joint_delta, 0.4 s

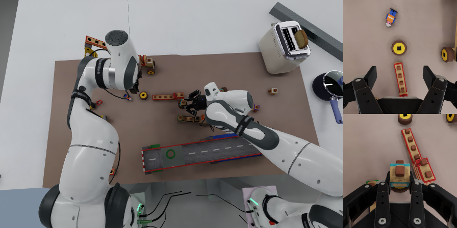R joints 18 20 17 -111 61 156 -91, 574 49 107, 21 68 -71, 96 -29 1, 32. L joints -21 23 8 -82 -3 105 -89, 667 284 180, 0 0 -100, 98 -19 0, 78. Camera 324 140 934, 23 -2 -97, -5 -100 1

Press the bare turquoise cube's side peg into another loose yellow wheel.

R538564509570447488526468 L499498500492501505500501
